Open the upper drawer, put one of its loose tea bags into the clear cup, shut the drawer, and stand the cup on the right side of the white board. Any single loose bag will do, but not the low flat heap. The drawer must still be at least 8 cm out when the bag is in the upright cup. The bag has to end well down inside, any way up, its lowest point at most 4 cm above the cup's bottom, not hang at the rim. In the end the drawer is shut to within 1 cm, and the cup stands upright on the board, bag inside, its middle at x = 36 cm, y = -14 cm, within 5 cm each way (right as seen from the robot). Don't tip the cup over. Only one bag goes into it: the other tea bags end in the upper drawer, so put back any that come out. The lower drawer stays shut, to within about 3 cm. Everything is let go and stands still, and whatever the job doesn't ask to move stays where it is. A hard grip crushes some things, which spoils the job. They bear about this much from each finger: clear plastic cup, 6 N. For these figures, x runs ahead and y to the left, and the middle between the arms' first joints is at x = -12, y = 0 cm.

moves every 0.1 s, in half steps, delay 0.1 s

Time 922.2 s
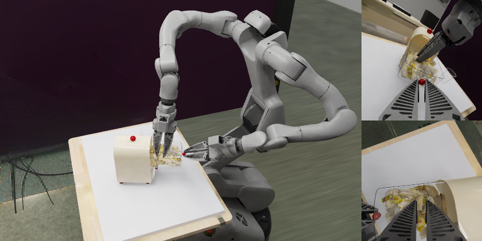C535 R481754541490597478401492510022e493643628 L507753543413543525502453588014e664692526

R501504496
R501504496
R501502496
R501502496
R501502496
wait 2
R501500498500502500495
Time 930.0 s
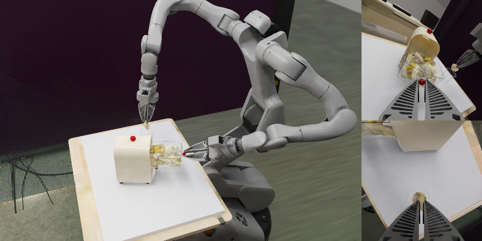C535 R459752604492600494401493508007e488627669 L507753543413543525502453588014e664692526

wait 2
R500526500502500501490
R499552502
R504566501
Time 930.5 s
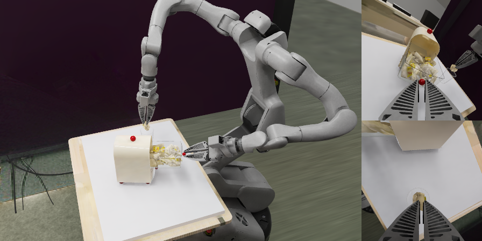C535 R458755604492600494401492508007e487629668 L507753543413543525502453588014e664692526

R504566501
R504554501
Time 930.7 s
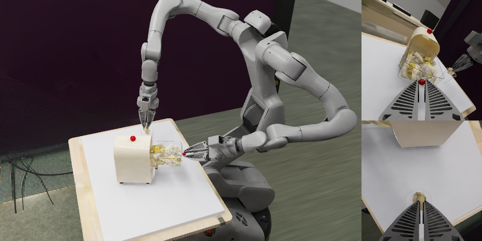C535 R459762604492600495401492508006e486632667 L507753543413543525502453588014e664692526

R502542501e493538502
R500534500e495534502
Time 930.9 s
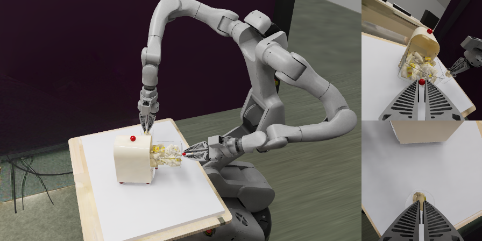C535 R459767604492600495401492508006e486636667 L507753543413543525502453588014e664692526

R503530503
R500516500500500500514
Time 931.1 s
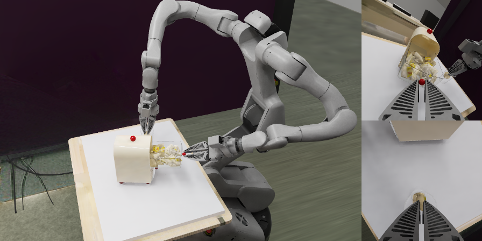C535 R459771605492600495401493508006e485639667 L507753543413543525502453588014e664692526

R500504496498500499509
R499498497500500500506
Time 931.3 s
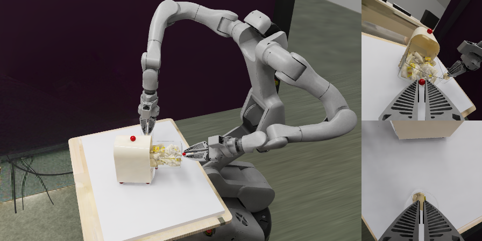C535 R459772605492600495401493508011e485640667 L507753543413543525502453588014e664692526

hold
hold
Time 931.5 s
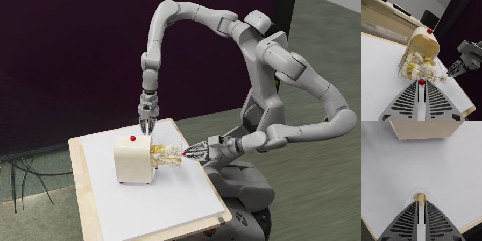C535 R459772605492600494401493508015e485640667 L507753543413543525502453588014e664692526

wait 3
R501480498
R499460497
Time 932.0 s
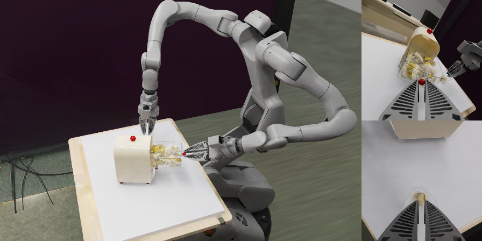C535 R459771605492600495401493508014e485640667 L507753543413543525502453588014e664692526

R497434497
R496420499
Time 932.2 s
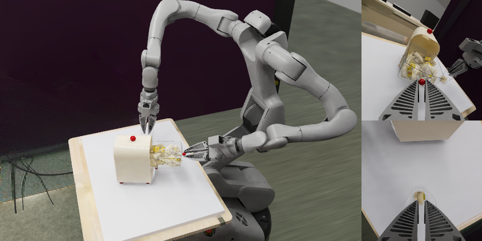C535 R459767605493600495401493508014e485637667 L507753543413543525502453588014e664692526

R496410499e510458519
R496404499e513454518
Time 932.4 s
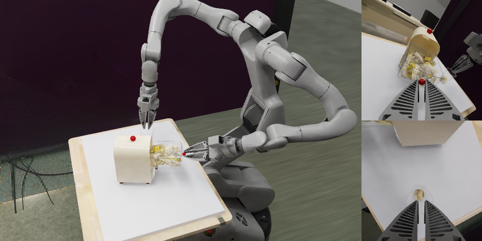C535 R459759604493600495401493508014e486633668 L507753543413543525502453588014e664692526

R497442503
R494478498
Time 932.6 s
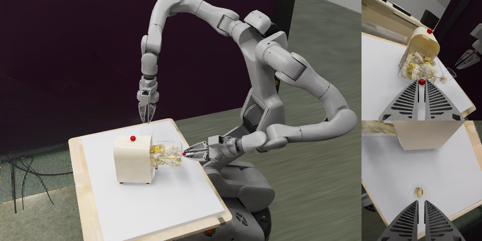C535 R459751605493600495401493508014e487629670 L507753543413543525502453588014e664692526

hold
hold
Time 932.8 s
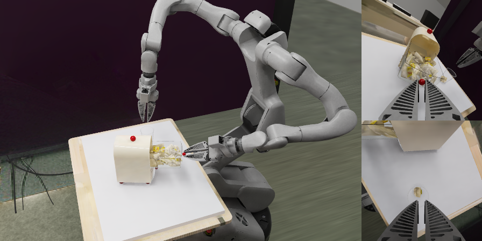C535 R459750605492600495401493508014e487628670 L507753543413543525502453588014e664692526

hold
R502476518498500499528 L470500499
R504456536498500499528 L440500501
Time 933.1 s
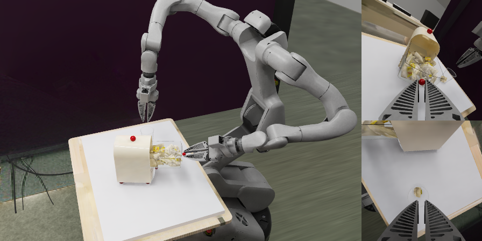C535 R459749605493600495401493508021e488628671 L507753543413543525502453588014e663693526

R498460538499502502514 L441500499
R498460540501502503530 L439498498
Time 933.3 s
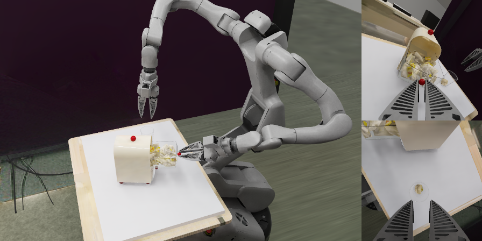C535 R460745608493600494401493508040e489625675 L501753544413543525502453588014e658697523

R500454545502500501529e524458537 L430498497
R498460538500500500515e523458530 L441498497
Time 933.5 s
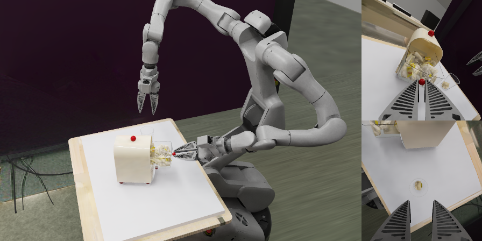C535 R461741613493600495401494508061e491622678 L494753544413543525502453588014e653700521

R492474510 L449498498
R494492500 L453500499
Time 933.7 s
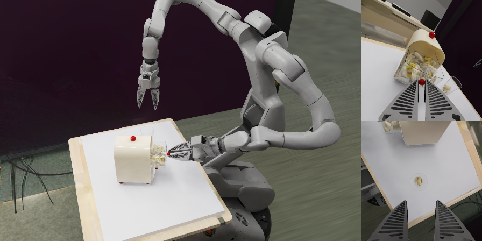C535 R461737616493600495401494508069e493619681 L489753543413543525502453588014e647703519

L458500499
Re506484496 L466500500
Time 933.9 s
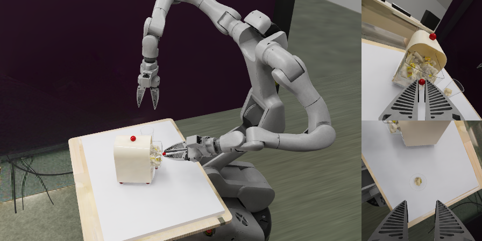C535 R460737616493600495401493508069e493618681 L484753543413542525502453588014e643706518

Re507480494 L475500499
R498496495 L479500499
